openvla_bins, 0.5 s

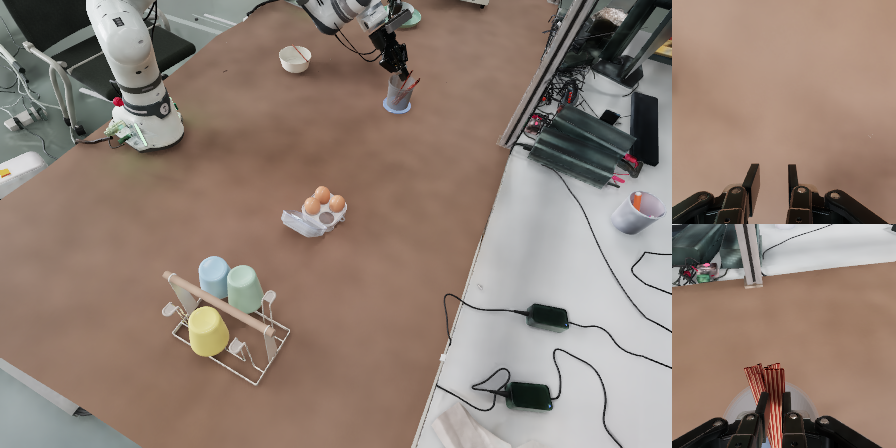R 225 -489 1277, 56 77 32, -59 64 -50, 15. L 209 -776 1456, -7 52 85, 6 86 -51, 27. Camera 871, 6 -57 -82

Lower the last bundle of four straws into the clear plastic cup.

128 128 128 128 128 128 41 128 128 128 128 128 128 77
